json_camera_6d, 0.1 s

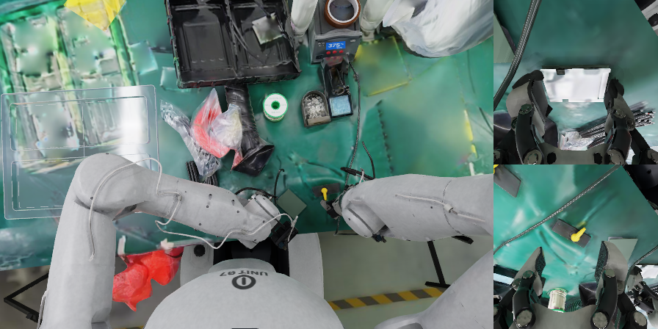R 249 93 889, 2 3 100, -71 70 -1, 68. L 21 130 961, 2 3 100, -69 72 -1, 70. Camera 977, -2 -3 -100
{"right": {"position": [0.249, 0.093, 0.889], "rotation": [0.704, 0.709, -0.039, -0.710, 0.704, -0.006], "gripper": 0.068}, "left": {"position": [0.021, 0.130, 0.961], "rotation": [0.723, 0.690, -0.035, -0.691, 0.723, -0.009], "gripper": 0.070}}

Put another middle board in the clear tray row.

{"right": {"position": [0.231, 0.096, 0.892], "rotation": [0.703, 0.710, -0.040, -0.711, 0.703, -0.007], "gripper": 0.069}, "left": {"position": [0.020, 0.130, 0.938], "rotation": [0.723, 0.690, -0.035, -0.691, 0.723, -0.009], "gripper": 0.030}}
